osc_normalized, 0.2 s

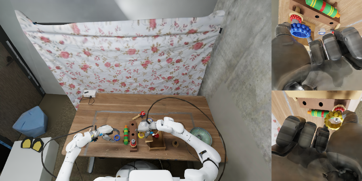R 396 6 255, 5 -4 -100, -65 -76 0, 46, tips -62 -135 236, -60 -193 236, -29 -144 135, -8 -146 131, 11 -151 124. L 386 214 212, -15 -45 -88, 94 -34 2, 48, tips -72 138 224, -74 199 225, -32 151 125, -12 153 123, 9 160 116. Camera -103 62 1332, 67 0 -75, 0 -100 0

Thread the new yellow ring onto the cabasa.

[0.005, 0.085, -0.067, -0.002, -0.001, -0.001, 1.00, 0.000, 0.000, 0.000, 0.000, 0.000, 0.000, 0.000, 0.000, 0.000, 0.000, 0.000, 0.000, 0.000, 0.000, 0.000, 0.000, 0.000, 0.000, 0.000, 0.000, 0.000, 0.98, 0.000, 0.000, 0.000, 0.000, 0.000, 0.000, 0.000, 0.000, 0.000, 0.000, 0.000, 0.000, 0.000, 0.000, 0.000]
